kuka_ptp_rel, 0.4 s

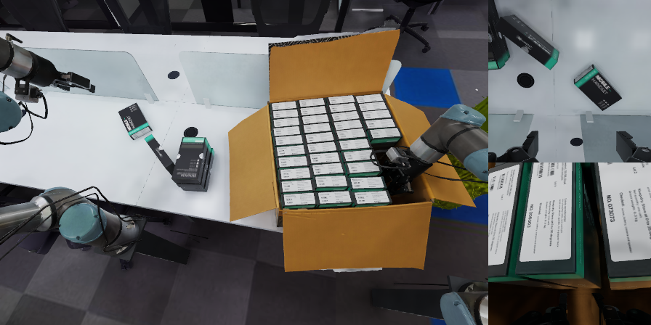R joints 104 -90 122 -106 -69 91, 291 -310 130, -34 29 -89, 93 21 -29, 31. L joints 73 -125 113 -103 -81 -17, 375 689 418, 46 3 -89, -3 100 1, 87. Camera -62 20 879, 46 18 -87, 19 -98 -10

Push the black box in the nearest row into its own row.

R: PTP_REL {A1 -0.06, A2 -0.20, A3 1.39, A4 -7.49, A5 0.10, A6 -0.10}
R: GRIP(32.0)
